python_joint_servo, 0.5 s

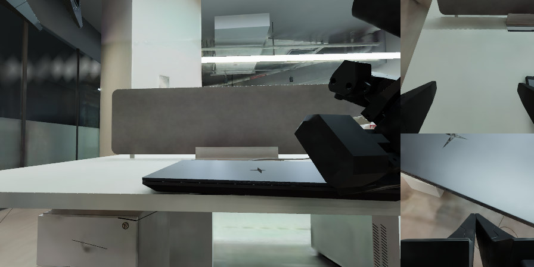R joints 48 66 5 16 22 20, 210 -168 24, 71 25 -66, 33 -94 0, 0. L joints -1 71 80 -48 1 0, 355 302 320, 78 -2 -63, -2 -100 1, 86. Camera -49 -17 77, 100 7 4, 7 -100 -1
right.servo_j([0.846, 1.156, 0.086, 0.282, 0.376, 0.345])
right.gripper.move(0.000)
left.servo_j([-0.010, 1.243, 1.395, -0.832, 0.016, -0.002])
left.gripper.move(0.086)

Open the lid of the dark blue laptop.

right.servo_j([0.852, 1.165, 0.077, 0.278, 0.379, 0.353])
